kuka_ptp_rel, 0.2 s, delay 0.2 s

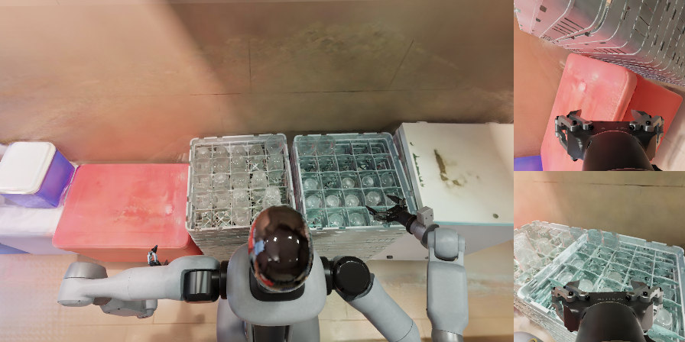R joints -135 49 110 123 55 -29 -50, 299 -430 885, 74 34 -58, 42 -91 -1, 101. L joints 58 -3 63 -98 -12 -5 -60, 205 501 545, 81 5 -59, -55 -32 -77, 100. Camera -115 50 1942, 47 -1 -88, -4 -100 -1

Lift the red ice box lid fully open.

L: PTP_REL {A1 1.05, A2 -8.74, A3 -0.12, A4 12.11, A5 2.90, A6 -0.04, A7 -7.99}
L: GRIP(100.6)
